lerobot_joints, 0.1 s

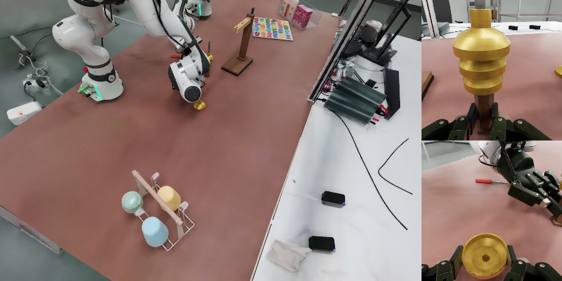R joints -9 29 18 -134 47 118 -157, 318 -286 33, -53 68 -51, 79 61 -1, 61. L joints -61 53 -16 -100 119 115 -150, 370 -120 32, 90 -29 -33, -30 -95 2, 25. Camera 848 -1136 859, -22 56 -80, 89 45 7
{"right_j1.pos": -8.7, "right_j2.pos": 29.2, "right_j3.pos": 17.7, "right_j4.pos": -134.3, "right_j5.pos": 47.1, "right_j6.pos": 117.7, "right_j7.pos": -156.9, "right_grip.pos": 69, "left_j1.pos": -61.4, "left_j2.pos": 52.8, "left_j3.pos": -15.7, "left_j4.pos": -100.5, "left_j5.pos": 119.2, "left_j6.pos": 115.2, "left_j7.pos": -149.6, "left_grip.pos": 28}

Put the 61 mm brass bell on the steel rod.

{"right_j1.pos": -9.0, "right_j2.pos": 29.3, "right_j3.pos": 18.0, "right_j4.pos": -134.4, "right_j5.pos": 47.8, "right_j6.pos": 117.9, "right_j7.pos": -157.6, "right_grip.pos": 24, "left_j1.pos": -61.4, "left_j2.pos": 52.8, "left_j3.pos": -15.7, "left_j4.pos": -100.5, "left_j5.pos": 119.2, "left_j6.pos": 115.2, "left_j7.pos": -149.5, "left_grip.pos": 0}
